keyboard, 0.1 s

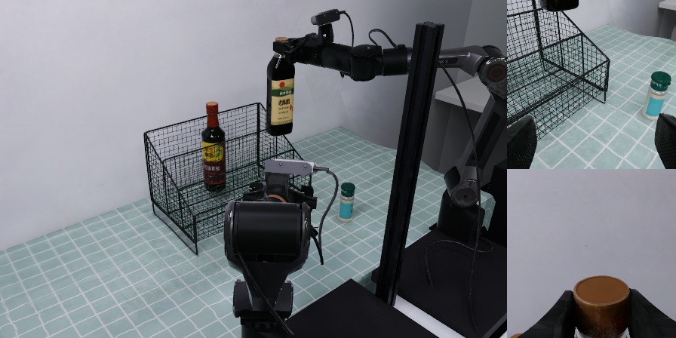R 70 302 1182, -73 1 68, 68 0 73, 32. L 64 531 891, 20 26 94, 98 -2 -20, 74. Camera 735, 0 48 88, 100 0 0

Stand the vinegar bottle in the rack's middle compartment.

R> a15 f3 s7 q1 x32 L> a1
